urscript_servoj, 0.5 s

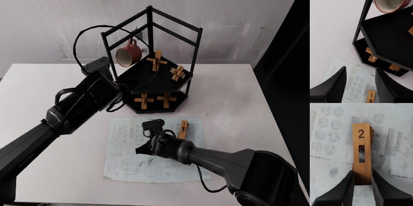R joints 57 110 -66 -28 35 65, 271 7 34, 39 8 -92, 23 -97 2, 24. L joints -37 88 -80 26 59 -77, 363 138 265, 62 8 -78, 37 -90 21, 40. Camera 10 2 715, 57 2 -82, 2 -100 -1
servoj([1.0026, 1.9217, -1.1510, -0.4885, 0.6052, 1.1400]) # right
rq_move(193) # right
servoj([-0.6391, 1.5385, -1.4026, 0.4554, 1.0375, -1.3429]) # left
rq_move(153) # left

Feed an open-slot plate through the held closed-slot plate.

servoj([0.8431, 1.7687, -1.1952, -0.1513, 0.7526, 0.9402]) # right
rq_move(226) # right
rq_move(152) # left
